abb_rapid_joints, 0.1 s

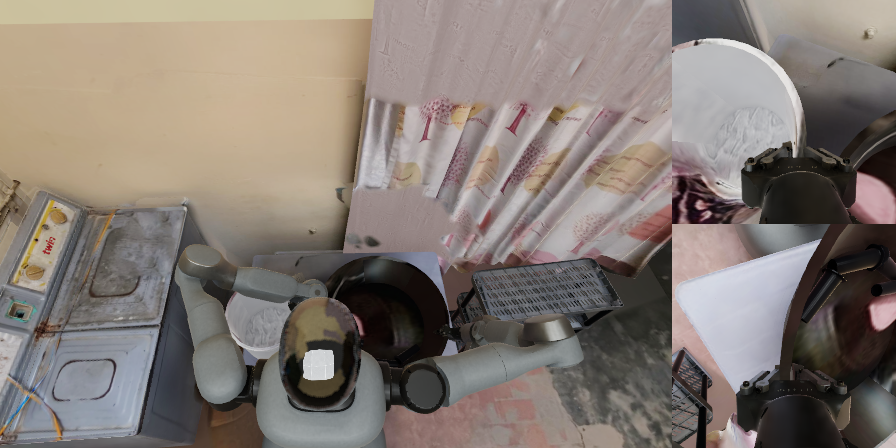R joints -145 -19 40 89 -52 9 16, 317 -439 77, 30 36 -89, 26 86 43, 13. L joints -13 -60 87 -112 -152 -35 -78, 380 123 175, 27 26 -93, 51 -85 -9, 5. Camera -176 -17 1560, 56 0 -83, 2 -100 2
T_ROB_R: MoveAbsJ [-145.0,-18.9,39.8,89.1,-51.8,9.0,16.1], vmax, fine, tool0;
T_ROB_R: g_MoveTo 12.9;
T_ROB_L: MoveAbsJ [-13.2,-60.1,87.4,-111.7,-151.7,-35.0,-77.8], vmax, fine, tool0;
T_ROB_L: g_MoveTo 4.7;

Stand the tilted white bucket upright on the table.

T_ROB_R: MoveAbsJ [-144.9,-18.9,39.7,89.1,-51.7,9.0,15.7], vmax, fine, tool0;
T_ROB_R: g_MoveTo 0.0;
T_ROB_L: MoveAbsJ [-12.8,-60.2,87.4,-111.3,-151.5,-35.0,-77.6], vmax, fine, tool0;
T_ROB_L: g_MoveTo 0.0;
